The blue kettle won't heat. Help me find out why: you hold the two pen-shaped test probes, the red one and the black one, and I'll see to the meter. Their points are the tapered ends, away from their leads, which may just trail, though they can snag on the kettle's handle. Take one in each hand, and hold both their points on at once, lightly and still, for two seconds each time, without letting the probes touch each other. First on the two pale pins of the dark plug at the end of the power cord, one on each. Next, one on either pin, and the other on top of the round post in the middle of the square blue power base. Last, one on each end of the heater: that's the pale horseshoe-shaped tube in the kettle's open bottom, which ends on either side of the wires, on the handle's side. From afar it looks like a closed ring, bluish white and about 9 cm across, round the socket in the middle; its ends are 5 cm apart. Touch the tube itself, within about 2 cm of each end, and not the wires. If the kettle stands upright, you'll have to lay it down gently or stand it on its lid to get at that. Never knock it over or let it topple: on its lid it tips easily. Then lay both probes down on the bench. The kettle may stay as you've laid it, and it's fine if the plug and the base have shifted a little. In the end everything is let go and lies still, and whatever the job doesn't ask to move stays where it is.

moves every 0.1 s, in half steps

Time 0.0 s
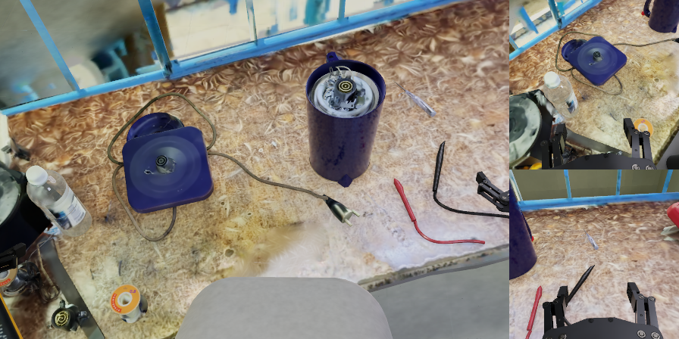C556 R586682359478527594598501522073e567710240 L397652321537557573589502454073e385655207

R498500500501496496460 L506498503503506505460
R496502501501490492460 L512498504507512509460
R492504501502484488464 L521498505512520514472
R488506500502480484483 L527498508515526518491
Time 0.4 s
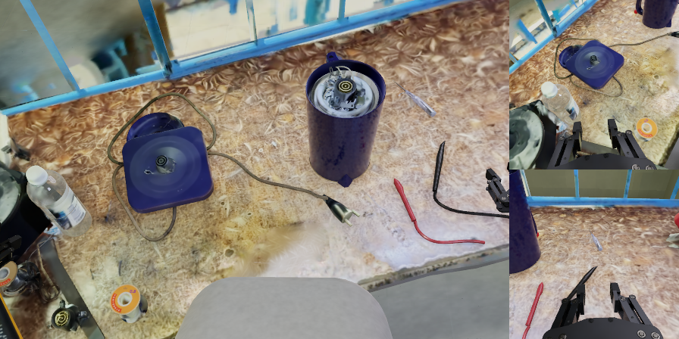C556 R584681359472527592595494530029e571709240 L399651322540555573583513445034e385655207

R488508500503478482493 L529498508517528519500e500498498
R490508502503478482500 L529496508519528519500
R494506501501488490500e543486486 L518502505510516512500
R494504501501488490500e545484484 L519500505511514510500
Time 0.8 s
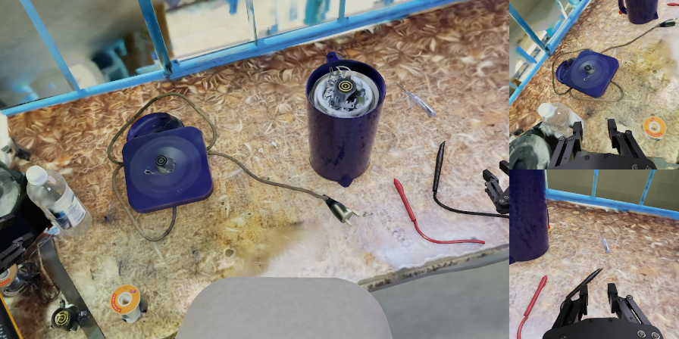C556 R582682359464527589590484541025e579706238 L404650323545552572571529435033e385656207

R490510499500482484500 L525498508516522515500
R494508501499486490500 L519500505511518510500
R494506501501486490500 L519500505513516510500
R490504502504482486500e546476493 L525498508518520515500
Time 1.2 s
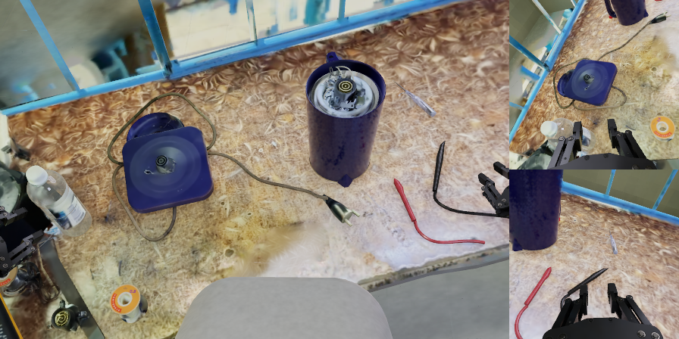C556 R580683359456529585582475551025e585703238 L408650324550549571558542430033e385657208

R494502501501488490500e546476489 L521500505512516512500e500494498
R496508499500488488500 L521500505513516510500e500492498
R492508501502482486500 L525500508518518515500
R494506501501486490500 L519500505513514510500
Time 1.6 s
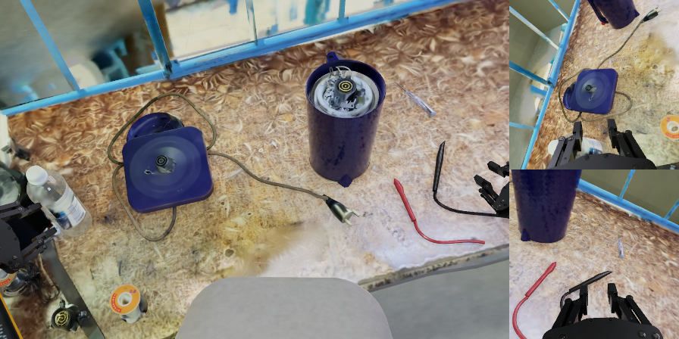C556 R579684359450532580574468559025e593699237 L413650326554546570546554429033e384657208

R493502503501486490500e541472498 L521498505515516510500
R490502501502482486500e551464497 L525498508520518513500
R496508499500488486500 L521500507517514511500
R494508501502488488500 L523500507517514511500e500494498
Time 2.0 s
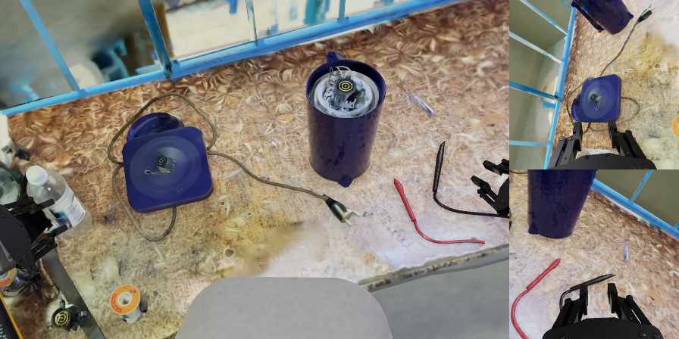C556 R577684359445535576565461565025e600694238 L417649327558542570533566433033e384658209

R490504501504482486500 L527500510521516511500e500494498
R494502501501486490500e540464502 L523504506515514508500
R495502503501486490500e544458501 L523502506517512509500
R494510501500484484500 L525500510523514511500
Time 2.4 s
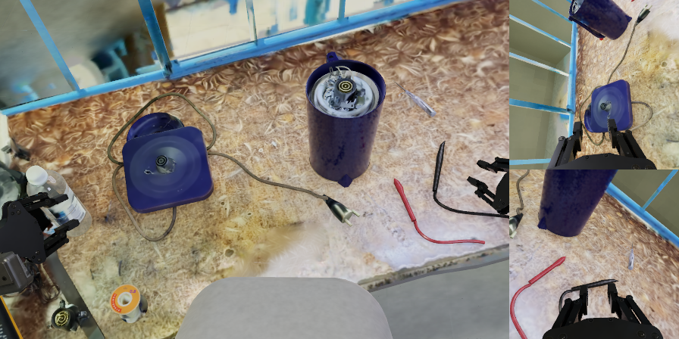C556 R575685360440539570554455571025e607688239 L422649329562537569521577440033e384659209

R494508501502486488500 L523502507519512509500
R494502501502486488500 L523500507519512509500
R494504501502484486500e535458509 L527498508523514511500
R493500503504486488500e536454505 L525500506519512509500
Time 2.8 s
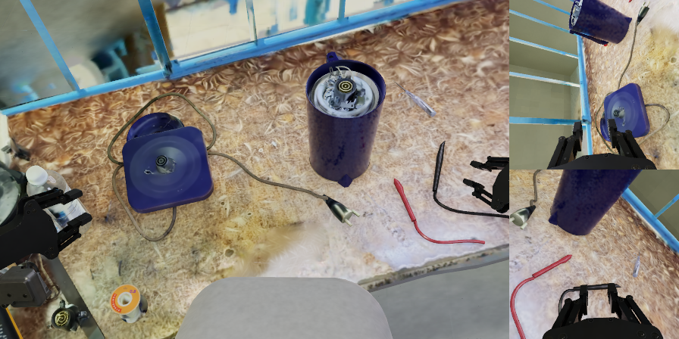C556 R573685360436542564542449575025e611683242 L426649330566531569510587451033e384661210

R496506501502486488500 L525500506519510507500e500502500
R492506501502484486500 L527500508525512508500e500506502
R494502501502488488500 L523504506519510507500
R493502503502486488500e524458514 L523502506519510507500
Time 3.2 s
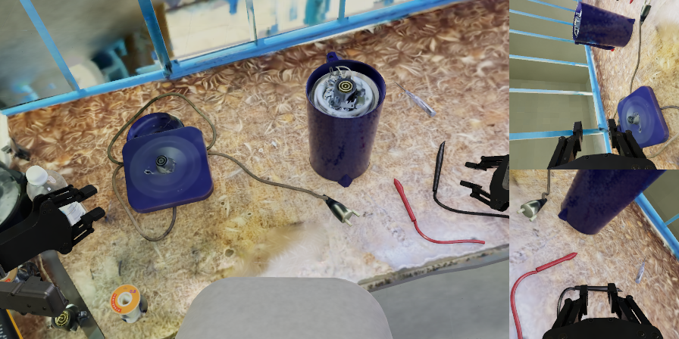C556 R572686360434546559531446578025e614678244 L430649332568525568502593463033e384662211

R493504503502484486500e528452516 L527500506525512510500
R500504502502488486500 L526500504521510507500
R494502501504486488500 L528500504521510507500
R492502501504482486500 L529500506525510508500
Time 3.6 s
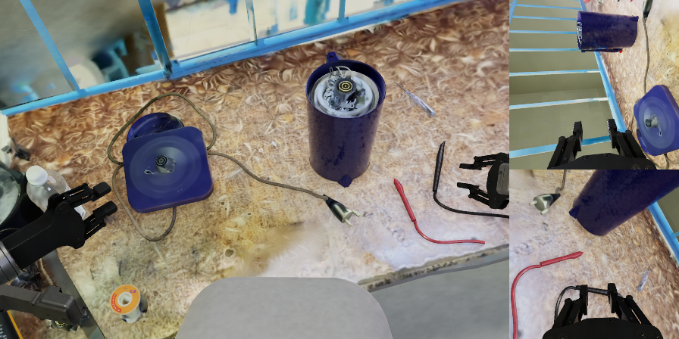C556 R571687360432551553518442580025e618672247 L435649333571519567493598479033e384665213

R493500503502486488500e515464518 L526498504521510505500
R493498505501486490500e515460518 L526498504521510507500
R498502502502484486500 L527500506525510510500
R495502503504488488500 L526498504521508505500
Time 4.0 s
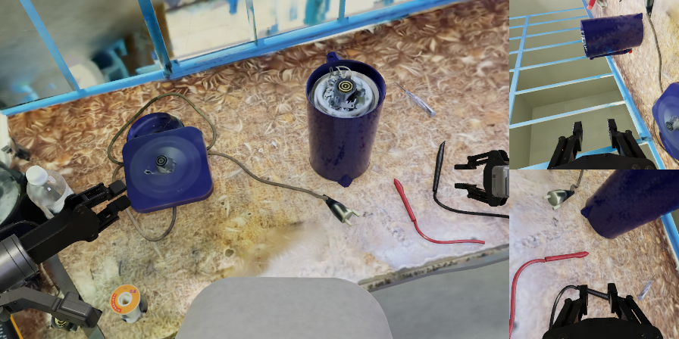C556 R569688360431557545502440580025e620666253 L440649335575512565486599499033e385670216

R493500503504486488500 L526498504521508505500
R490502501502482486500e504478525 L530500504525510508500
R491498505503486490500e509470520 L526498502521510507500
R497498504504488488500 L524498504521508507500
